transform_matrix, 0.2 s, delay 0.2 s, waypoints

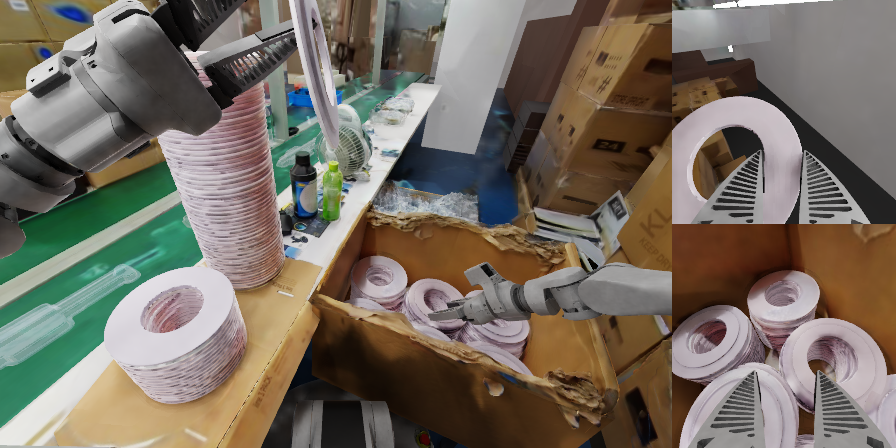R 375 -292 -121, 45 39 -80, 55 -83 -10, 75. L 214 69 566, 42 -80 44, -51 19 84, 50. Base. Camera -113 25 543, 81 -1 -59, 0 -100 2
right matrix: 0.706 0.546 0.451 0.375 0.396 -0.832 0.388 -0.292 0.587 -0.095 -0.804 -0.121; gripper: 0.075
left matrix: 0.751 -0.513 0.417 0.214 0.574 0.193 -0.796 0.069 0.327 0.837 0.439 0.566; gripper: 0.050
base: 0.000 0.000 0.000

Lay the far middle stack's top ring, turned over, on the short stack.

right matrix: 0.634 0.651 0.416 0.330 0.532 -0.759 0.376 -0.306 0.561 -0.017 -0.828 -0.161; gripper: 0.076
left matrix: 0.749 -0.508 0.426 0.214 0.583 0.198 -0.788 0.069 0.316 0.839 0.444 0.566; gripper: 0.040
